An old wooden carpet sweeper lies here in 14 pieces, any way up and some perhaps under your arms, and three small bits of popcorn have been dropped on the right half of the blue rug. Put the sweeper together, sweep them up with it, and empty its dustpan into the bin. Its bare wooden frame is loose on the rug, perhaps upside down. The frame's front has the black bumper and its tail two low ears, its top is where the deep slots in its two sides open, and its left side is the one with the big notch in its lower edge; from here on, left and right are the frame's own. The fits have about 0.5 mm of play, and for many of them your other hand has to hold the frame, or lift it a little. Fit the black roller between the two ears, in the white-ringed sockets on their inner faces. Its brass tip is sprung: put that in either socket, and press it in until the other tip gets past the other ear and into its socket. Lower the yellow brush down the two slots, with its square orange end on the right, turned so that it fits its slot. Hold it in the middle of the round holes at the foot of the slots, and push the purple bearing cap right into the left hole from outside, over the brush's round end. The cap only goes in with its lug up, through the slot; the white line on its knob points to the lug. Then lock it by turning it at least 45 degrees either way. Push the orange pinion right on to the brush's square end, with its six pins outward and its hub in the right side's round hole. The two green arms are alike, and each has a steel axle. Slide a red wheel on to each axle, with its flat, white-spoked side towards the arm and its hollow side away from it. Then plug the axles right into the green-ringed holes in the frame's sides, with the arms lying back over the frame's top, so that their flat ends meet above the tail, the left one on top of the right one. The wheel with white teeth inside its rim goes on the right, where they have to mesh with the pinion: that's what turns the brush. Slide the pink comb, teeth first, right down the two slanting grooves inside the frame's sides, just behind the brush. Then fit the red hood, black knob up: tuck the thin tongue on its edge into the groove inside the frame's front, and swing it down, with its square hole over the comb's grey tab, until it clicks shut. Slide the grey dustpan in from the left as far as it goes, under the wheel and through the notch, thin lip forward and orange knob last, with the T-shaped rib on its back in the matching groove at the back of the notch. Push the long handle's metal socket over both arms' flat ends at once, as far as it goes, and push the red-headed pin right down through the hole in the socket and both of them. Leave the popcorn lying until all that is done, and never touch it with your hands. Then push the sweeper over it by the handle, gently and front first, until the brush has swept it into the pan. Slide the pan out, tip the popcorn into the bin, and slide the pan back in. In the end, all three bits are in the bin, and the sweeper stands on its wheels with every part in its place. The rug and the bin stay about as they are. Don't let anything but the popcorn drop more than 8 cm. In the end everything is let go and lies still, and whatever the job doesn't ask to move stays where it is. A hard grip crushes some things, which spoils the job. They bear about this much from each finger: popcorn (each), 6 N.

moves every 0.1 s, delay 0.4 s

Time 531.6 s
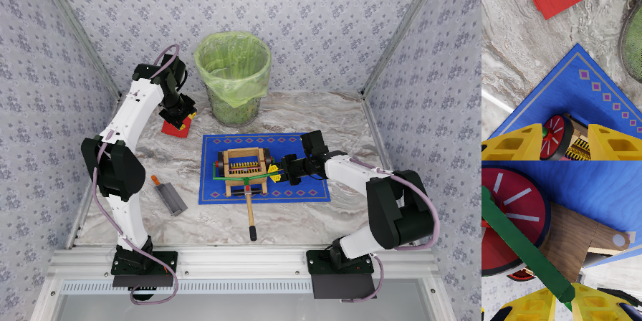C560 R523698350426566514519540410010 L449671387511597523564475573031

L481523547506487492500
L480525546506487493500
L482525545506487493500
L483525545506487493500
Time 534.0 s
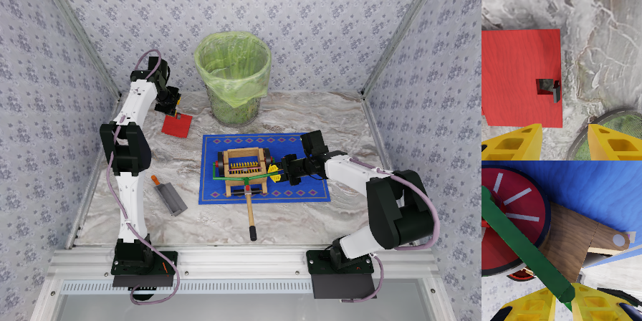C560 R523698350426566514519540410010 L431692421508592538527461588031

L497502504
L498501502
hold
hold
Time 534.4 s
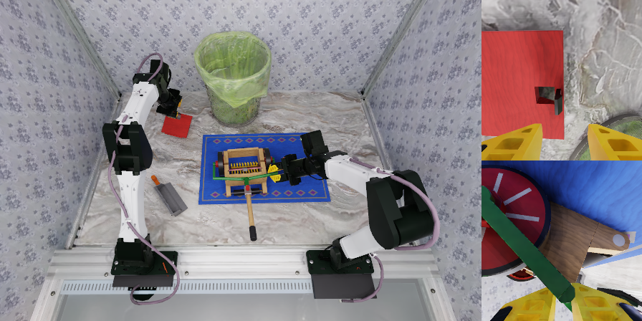C560 R523698350426566514519540410010 L431696423510592538526461588031

hold
hold
hold
hold
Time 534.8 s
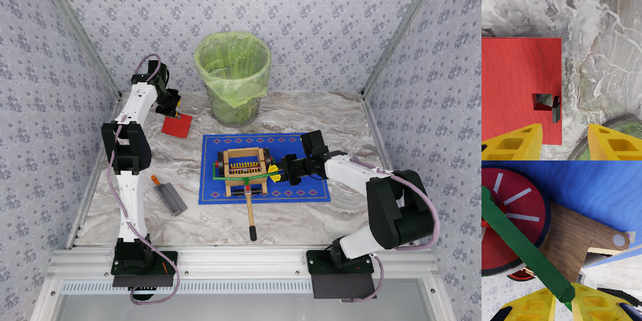C560 R523698350426566514519540410010 L430697424511592539525460588031

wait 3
L500505501502500500500
L500510502
L500514502503500499500
L500507503504500499500
L501502505505501499500
L502496506505501499500
L502495506505501500500
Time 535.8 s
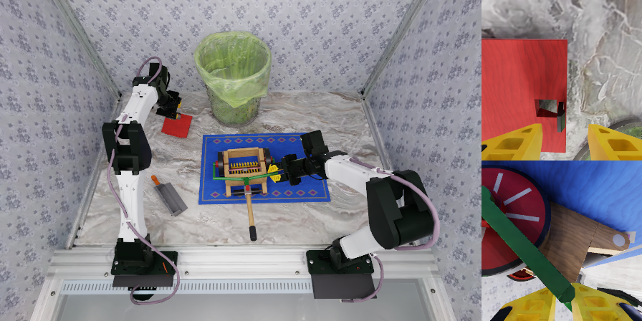C560 R523698350426566514519540410010 L430701424511592538525460588031

L503498504503501500500
L503500502
L502502501
L502502500501500500492
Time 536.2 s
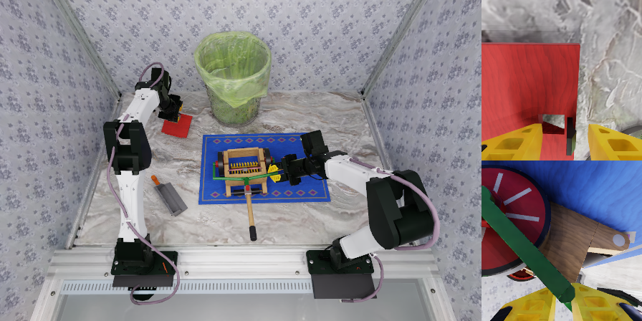C560 R523698350426566514519540410010 L430705424512591539525459588031

L501502500501500500492
L501503499
L501503498
L501502498
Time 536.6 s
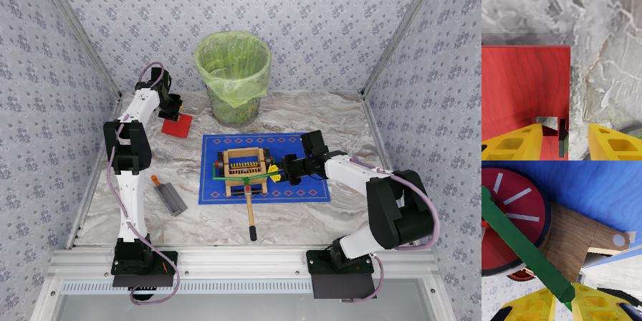C560 R523698350426566514519540410010 L430704425512590541525457587029

L501502498
L501500498500500500493
L501498500500500500493
L501496500
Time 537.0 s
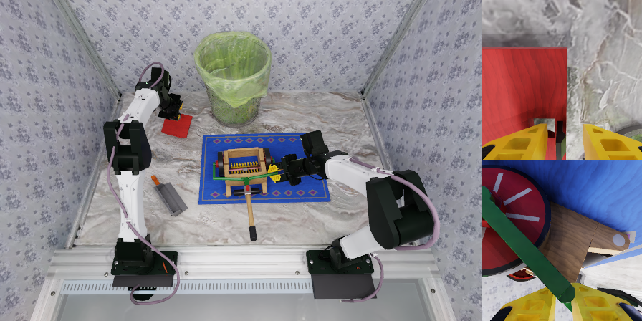C560 R523698350426566514519540410010 L430705426512590541525457587023

L501495501
L501495501
L500495501
L500495501501500500484
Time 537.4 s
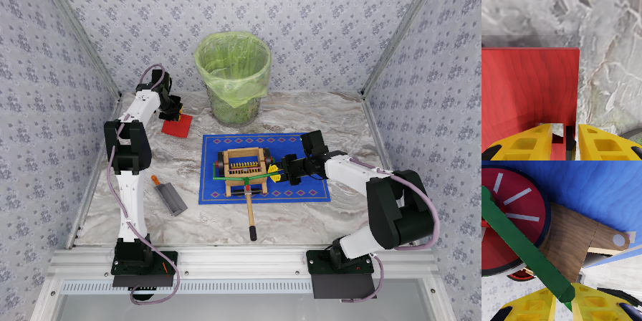C560 R523698350426566514519540410010 L430706425512591540525458587017

L501495501501500500484
L501496500501500500494
L500496500501500500494
L500496500501500500494
L500496500
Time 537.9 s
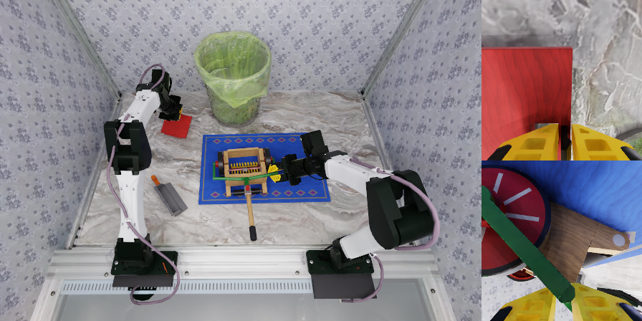C560 R523698350426566514519540410010 L430706425512591541525457587008

L500496500
L501497500
L500497500
L500497500
L500497500
L500496500
L500497500
L500497500
L500497500
L500497501
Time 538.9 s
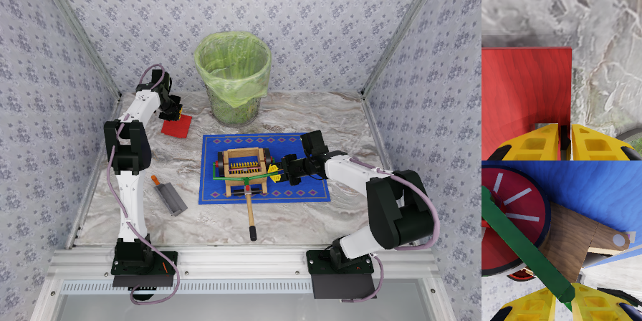C560 R523698350426566514519540410010 L430706425512590541525457587008

L500497501
L500497502
R499500500501500501522 L500497502
R499500500501500501522 L501498502
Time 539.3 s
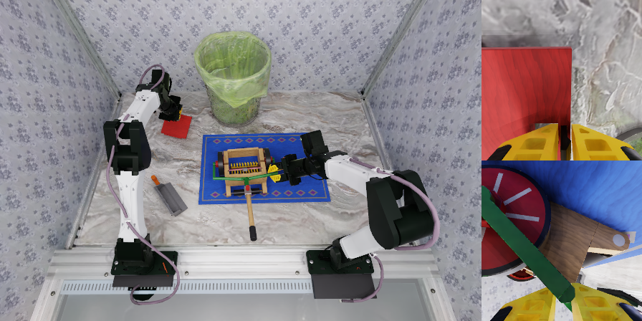C560 R523698350426566514519540410010 L430706425512591541525458587008

R500500500501500500517 L501498502
L500498502
L501498501
L501498501
L500498501
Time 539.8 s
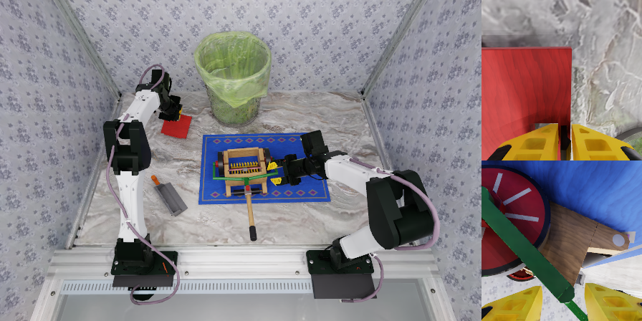C560 R523698350426566514519540410030 L430706425512591541525457587008

R499498502 L500498501
R499498502 L500498501
R500498502 L500498501
R500498502
R500498502
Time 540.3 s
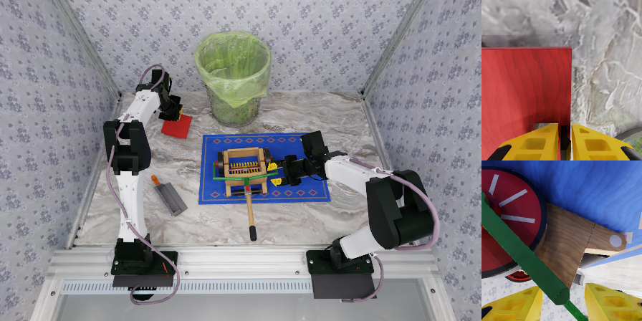C560 R523698349426566514519540410030 L430706425512590541525457587008

hold
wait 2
R506494501500501500500 L500488498
R512490501 L500476496
R523481498 L500466493
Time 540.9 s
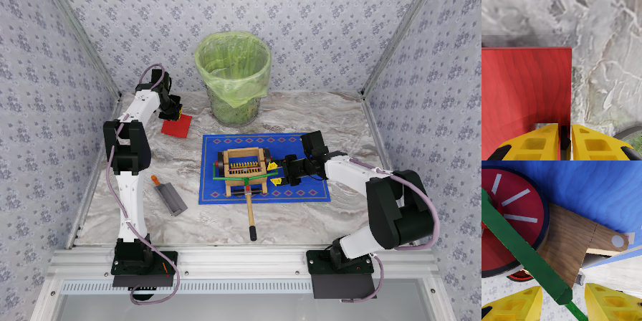C560 R523698350426566514519540411030 L430705425512590541525457587008

R531474494 L499460488
R517463496501495502500 L499465476500501498493
R499455498505490505500 L499472466501501496493
R482456501507486508500 L501482459502502493493
R474459503508486509500 L503485465505503492493
